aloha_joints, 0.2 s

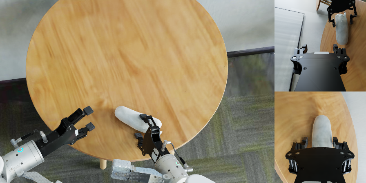R joints 13 21 -57 -96 -34 38 4, 442 7 37, 79 34 -51, 60 -26 76, 57. L joints -27 58 61 -83 39 -32 20, 448 142 132, 53 -83 -19, -25 6 -97, 68. Camera 178 40 1056, 34 -3 -94, -8 -100 0
[-0.475, 1.009, 1.072, -1.451, 0.687, -0.565, 0.342, 0.98, 0.224, 0.363, -0.994, -1.670, -0.590, 0.664, 0.064, 0.82]

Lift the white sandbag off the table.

[-0.475, 1.009, 1.072, -1.451, 0.687, -0.565, 0.342, 1.00, 0.267, 0.364, -0.942, -1.694, -0.498, 0.697, 0.197, 0.93]
